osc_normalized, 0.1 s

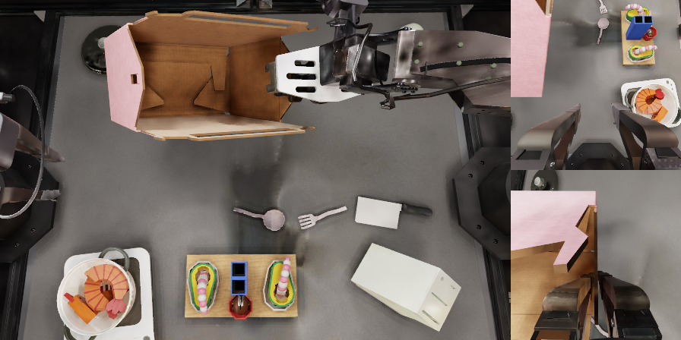R 140 -41 200, 29 50 -81, 22 -86 -46, 2. L 0 250 253, -1 -47 -88, -100 1 0, 35. Camera -107 -8 698, 24 1 -97, -1 -100 -1

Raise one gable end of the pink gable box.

[-0.022, 0.022, 0.016, -0.036, 0.076, -0.064, 1.00, 0.000, 0.000, 0.000, 0.000, 0.000, 0.000, -0.39]
